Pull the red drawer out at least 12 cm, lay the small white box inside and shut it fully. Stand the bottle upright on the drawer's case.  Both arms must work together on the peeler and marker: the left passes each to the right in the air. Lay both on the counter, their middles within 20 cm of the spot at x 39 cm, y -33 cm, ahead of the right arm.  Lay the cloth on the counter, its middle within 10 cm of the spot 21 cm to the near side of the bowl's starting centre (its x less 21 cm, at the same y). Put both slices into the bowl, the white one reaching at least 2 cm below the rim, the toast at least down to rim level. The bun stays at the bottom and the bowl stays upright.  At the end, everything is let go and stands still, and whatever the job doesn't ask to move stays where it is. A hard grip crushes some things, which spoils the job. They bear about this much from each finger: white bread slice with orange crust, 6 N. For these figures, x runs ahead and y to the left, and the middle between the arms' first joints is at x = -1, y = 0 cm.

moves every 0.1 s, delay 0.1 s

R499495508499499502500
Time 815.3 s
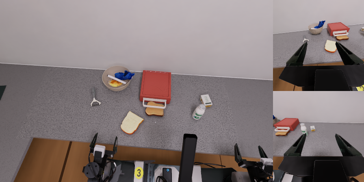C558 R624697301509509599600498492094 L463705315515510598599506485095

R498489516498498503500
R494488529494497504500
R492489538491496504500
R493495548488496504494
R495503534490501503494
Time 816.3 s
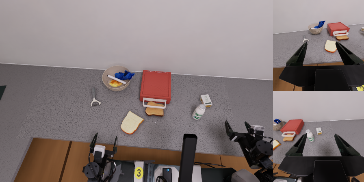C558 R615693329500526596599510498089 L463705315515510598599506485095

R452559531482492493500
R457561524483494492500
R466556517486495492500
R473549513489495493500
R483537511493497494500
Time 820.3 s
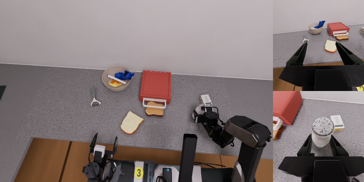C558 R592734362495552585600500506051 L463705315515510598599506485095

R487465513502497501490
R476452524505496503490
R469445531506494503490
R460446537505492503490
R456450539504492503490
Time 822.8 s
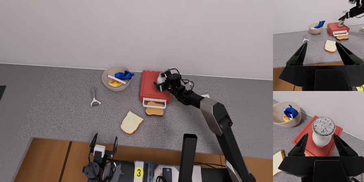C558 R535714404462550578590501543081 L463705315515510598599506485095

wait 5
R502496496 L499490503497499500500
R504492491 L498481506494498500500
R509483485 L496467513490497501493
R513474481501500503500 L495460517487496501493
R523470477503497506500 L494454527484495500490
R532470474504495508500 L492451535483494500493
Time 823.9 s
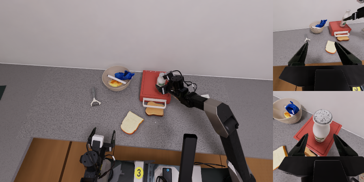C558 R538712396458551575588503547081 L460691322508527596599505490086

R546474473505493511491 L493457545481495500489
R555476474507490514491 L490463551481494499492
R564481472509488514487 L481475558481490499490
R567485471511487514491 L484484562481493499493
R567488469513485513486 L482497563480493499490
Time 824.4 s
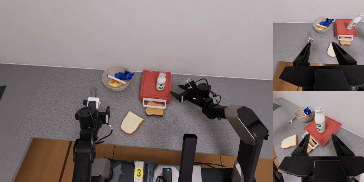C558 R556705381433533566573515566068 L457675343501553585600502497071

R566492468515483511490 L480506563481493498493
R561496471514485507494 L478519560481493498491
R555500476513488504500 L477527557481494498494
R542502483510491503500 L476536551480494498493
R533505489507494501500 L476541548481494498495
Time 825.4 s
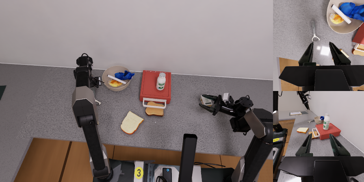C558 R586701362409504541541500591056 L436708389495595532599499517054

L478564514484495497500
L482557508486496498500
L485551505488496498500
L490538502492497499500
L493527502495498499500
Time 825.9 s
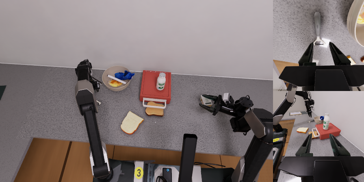C558 R586701362409504541541500591056 L429734394498599510597500523054

L496512500
L497505501
L498501500
hold
hold
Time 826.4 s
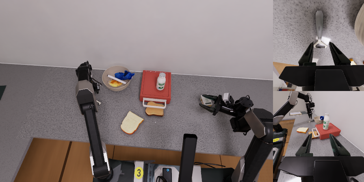C558 R586701362409504541541500591056 L428737394498600508597500523054

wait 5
L498504502
L496508505
L495515507500501500500
L495519507
L497518504
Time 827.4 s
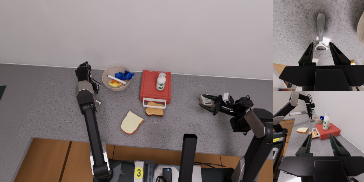C558 R586701362409504541541500591056 L426740395498600508597500524054

L499518502
L500517500
L500517500
L500513500
L501510500
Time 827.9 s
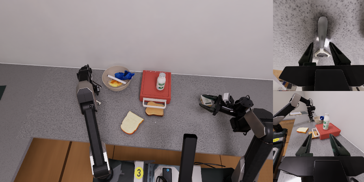C558 R586701362409504541541500591056 L425749397498600509597500523054

L501505500
L501502500
L501501500500500500460
L501500500500500500460
L501500500500501500468
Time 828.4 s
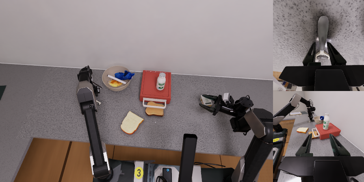C558 R586701362409504541541500591056 L425751397498600509597500523020

L501500500500500500487
L501500500500500500490
L501500500500500500490
L500500500500500500490
hold
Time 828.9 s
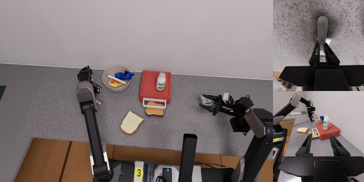C558 R586701362409504541541500591056 L425751397498600509597500523018

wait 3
L500493501501500501490
L500486501502500501490
L500474501504500501490
L500466501505500502490
L500458501507501502490
L500454501508501502490
L509455503510502500490
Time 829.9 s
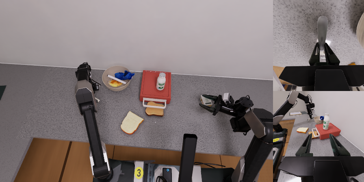C558 R586701362409504541541500591056 L426738397496599515597500523018

L517459505511504499490
L532467507513508497490
L545474508514512494490
L558479505516515492490
L564482504517517491490
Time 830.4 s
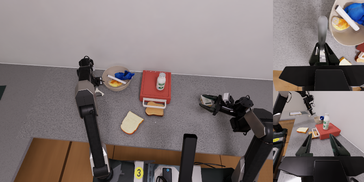C558 R586701362409504541541500591056 L442720401507591540599489508018

L569485500517519490490
L569486498517519489490
L569487493516520489490
L569487491516520489490
L568488487517521489490
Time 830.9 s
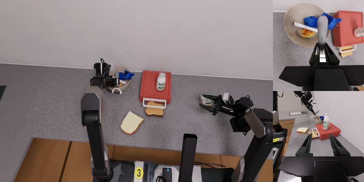C558 R586701362409504541541500591056 L472713401536574556593474474018

L568490483516522488490
L567491478516523488490
L566492476516523488490
L564493471516524488490
L563494469516525488490
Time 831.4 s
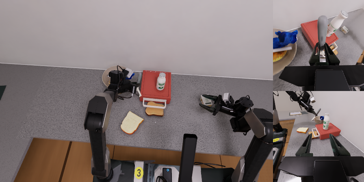C558 R586701362409504541541500591056 L505707392571545553568470433018

L560497465515525489490
L559500462515526489490
R489497499500496500500 L557501458515527488490
R479495497500492501500 L555501456515527488490
R462490493500486502500 L547503458513524490490
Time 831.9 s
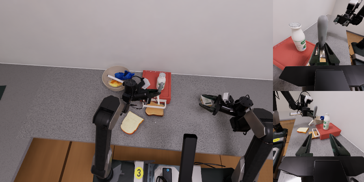C558 R584701362407503538538501593056 L536703372597512519521486403018

R451488490500482502500 L541503461512522491490
R444488489501481502500 L530502470510517493490
R443488489501482502500 L523502476508513494490
R448492490500486501500 L512501487504507497490
R453495492500490501500 L505501495501503499490
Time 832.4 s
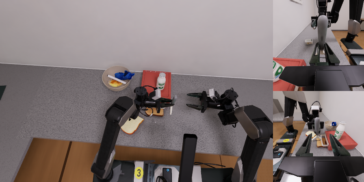C558 R561695359401500512512501599056 L550705358600501494494500400018

R463498496500495500500
R470500498499497500500
R478501498
R483501499
R490502499
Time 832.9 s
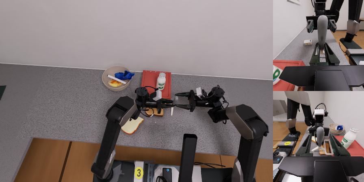C558 R549694358400500508508501600056 L550704358600500493493500400018

R495501499
R498501500500500500460
R498500500500500500460
R498500500500500500467
R498500500500500500485
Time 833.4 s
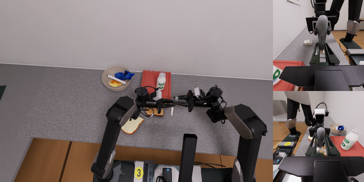C558 R548695358400500507507501600022 L550704358600500493493500400018

R499500500500500500487
R499500500500500500487
R499500500500500500487
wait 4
L500500499500500500533
L500500499500500500533
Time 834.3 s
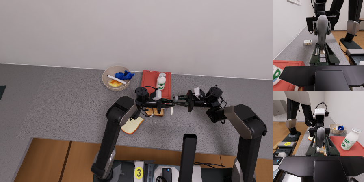C558 R547695358400500507507501600022 L550704358600500493493500400027

L500500500500500500523
L499500501500500500505
hold
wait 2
R507500499500501499490 L494500501
R514500499 L488500501
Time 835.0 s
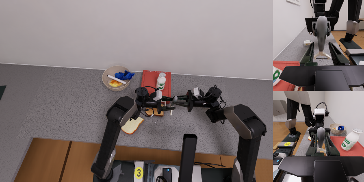C558 R547695358400500507507501600022 L550704358600500492492501400050

R522503498498505497490 L478500503
R526504498497509495490 L472499503
R529508496495514490490 L469499504
R531509496494518487490 L469499504
R531511493493519482490 L475499504
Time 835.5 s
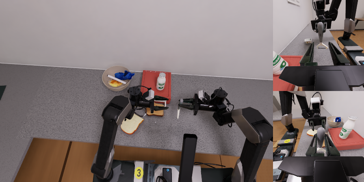C558 R558702357404516523524510597022 L538704359600500491491501400050

R530513492493518478490 L480499503
R529514491492515476490 L489498501
R530515493492512474490 L495499501
R531517495492508473490
R531520496492506472490
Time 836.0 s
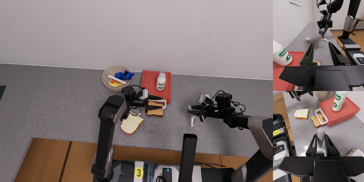C558 R574715353430561537550506586022 L533704359600500492492501400050

R532525497491503472490
R531528496489500472490
R531533497487497471490
R531537496485495471490
R531539497484493473490
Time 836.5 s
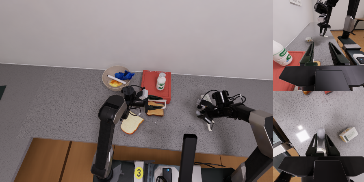C558 R591728351470593523550494587022 L533704359600500493493501400050

R531542496483491473490
R526542496485492477490
R521542496486492481490
R515536496489494487490
R510531497492496491490
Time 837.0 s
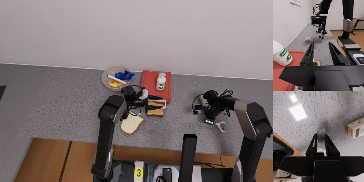C558 R603743349502600502537497593022 L533704359600500493493501400050

R505522498495498495490
R501516499
R500508500
R500503500
R500501499500499500526
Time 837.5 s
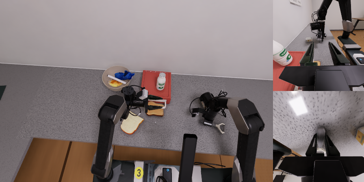C558 R604750349508600496535501594022 L533704359600500493493501400050

R500501500501499500526
R500501500501500500519
hold
hold
hold
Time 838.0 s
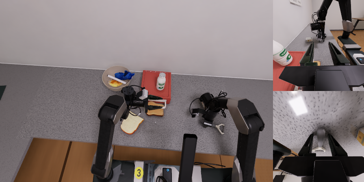C558 R604751348508600496534501594047 L533704359600500493493501400050

hold
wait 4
R499493500 L496501509502496502500
R499485501 L491502518504493504500
R496475502504503505500 L483503530507489506505
R493469503507506509500 L478503538509486508505
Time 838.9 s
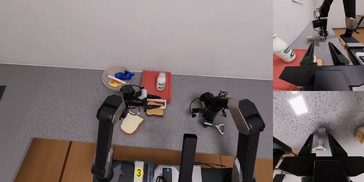C558 R604747348506600497535501594046 L530706365600505500500507400052

R490463503511510515500 L470504546510484512507
R489460504514513519500 L465504550512484514505
R489460506517515523500 L460503551511485516507
R488460507519515526500 L458504550510486518505
R488461506519513528505 L454503548509488519507
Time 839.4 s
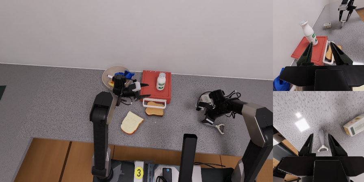C558 R596732351473594520555497584046 L513709388592528528519530407062

R489461506519511528505 L452503545508491520505
R490464506519509528500 L449506542505493521500
R490466507518506528500 L448506541504495521500
R492469507517502527500 L450507538503497520500
R493472509517500527500 L453508535502498518500
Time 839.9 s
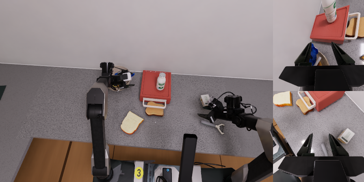C558 R588715355436559550564504577051 L489711407574554541513548413067

R496477510517495526500 L463510528501499515500
R497482511517491524500 L471512523500500512500
R502491513513490520500 L484512516500500507500
R503497513511488516500 L492512513500500504500
R505502513508490511500 L498508506
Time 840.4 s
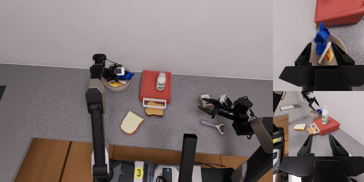C558 R584700359412511547548502588051 L477716417563566541504550413067

R506506512505491507500 L500505503
R505508508501495503500 L500502500
R504507506
R502505502
R501502501
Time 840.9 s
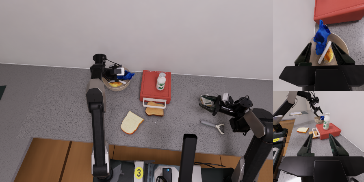C558 R586702362409504541541501591051 L476717418563566541504550414067

hold
hold
hold
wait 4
L502505503500499500500
L505509505
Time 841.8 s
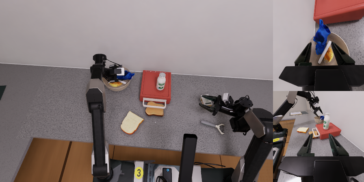C558 R586702362409504540541501591051 L476717418562566542504551414067

L510515508500497500500
L514520511499496500500
L515521509
L514521509500499500500
L512519509
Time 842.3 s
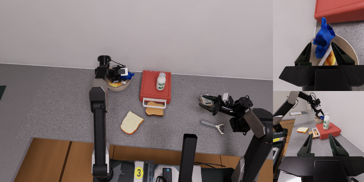C558 R586702362409504540541501591051 L481725423559566546508551415067

L512517506
L509513505
L507510504
L504505502
L503502501
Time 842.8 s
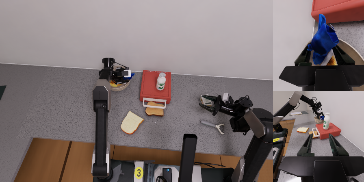C558 R586702362409504540541501591051 L484731425559567545508550414067

L502500501500499499460
L501499501500499499460
L501499500500500500473
L502500500500500500483
L501500500500500500484
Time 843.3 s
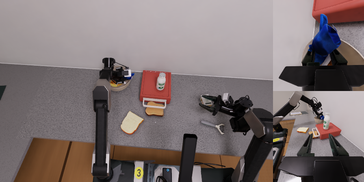C558 R586702362409504540541501591051 L484731426559566545509551414043

L501500500500500500485
L501499500500500500485
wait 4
L500492500501500500490
L500485500502500500490
L500474500504500500490
L500464501505500500490
L498456498506499501490
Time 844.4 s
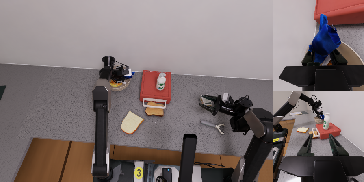C558 R586702362409504540541501591051 L485726425559566546509552415043

L496452495507498502490
L491454483505495504490
L487457473503492505490
L481468458501489508490
L477476450501486510490
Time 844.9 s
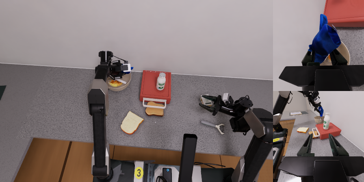C558 R586702362409504540541501591051 L479704416548566558513560421043

L475492442500485510490
L474504440500485510490
L476523443499486509490
L478534448499487508490
L483548459498490506490
